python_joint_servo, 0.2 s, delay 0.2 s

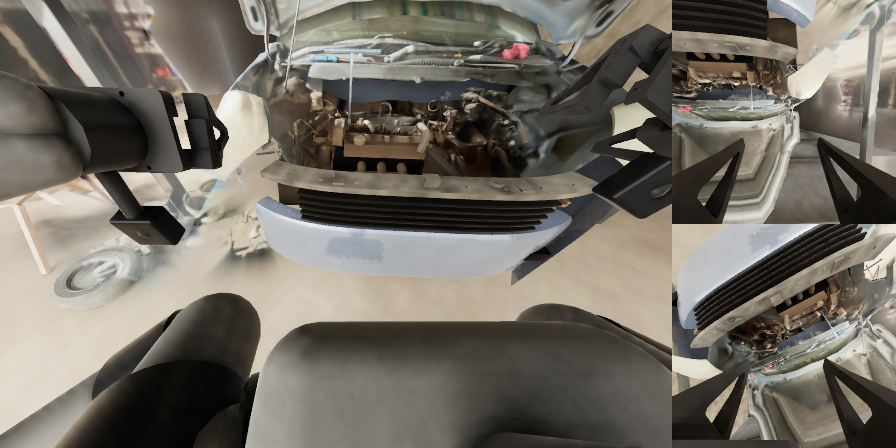R joints 40 78 126 -135 31 -38 -92, 326 -246 60, 79 3 -61, 27 88 39, 89. L joints 35 69 126 -141 8 -66 -68, 322 248 51, 93 -1 -38, 1 100 0, 89. Torso joints 560. Base. Camera 65 62 158, 68 -1 -73, 0 -100 1
right.servo_j([0.705, 1.365, 2.201, -2.350, 0.546, -0.656, -1.602])
right.gripper.move(0.089)
left.servo_j([0.612, 1.197, 2.203, -2.464, 0.133, -1.155, -1.193])
left.gripper.move(0.089)
torso.move(0.560)
base.move(0.000, 0.000, 0.000)

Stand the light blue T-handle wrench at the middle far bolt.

base.move(0.019, -0.008, 0.000)
